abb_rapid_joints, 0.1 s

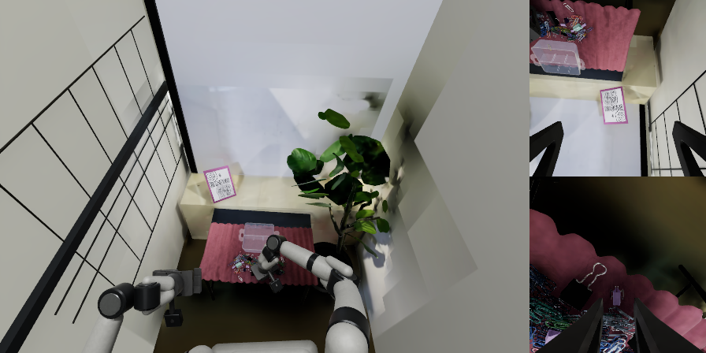R joints -47 15 -64 -74 -77 -64 -49, 403 -5 22, 1 0 -100, -50 87 -1, 24. L joints 52 81 115 -136 25 -67 -91, 275 251 361, 56 -3 -83, 0 100 -4, 89. Camera -47 22 1173, 67 -3 -74, -3 -100 1
T_ROB_R: MoveAbsJ [-47.2,15.0,-64.3,-73.8,-77.0,-64.5,-48.8], vmax, fine, tool0;
T_ROB_R: g_MoveTo 24.3;
T_ROB_L: MoveAbsJ [51.7,80.8,114.6,-136.4,24.6,-67.3,-90.8], vmax, fine, tool0;
T_ROB_L: g_MoveTo 88.8;

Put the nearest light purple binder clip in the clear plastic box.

T_ROB_R: MoveAbsJ [-46.6,15.1,-64.2,-73.6,-77.6,-64.3,-48.3], vmax, fine, tool0;
T_ROB_R: g_MoveTo 25.2;
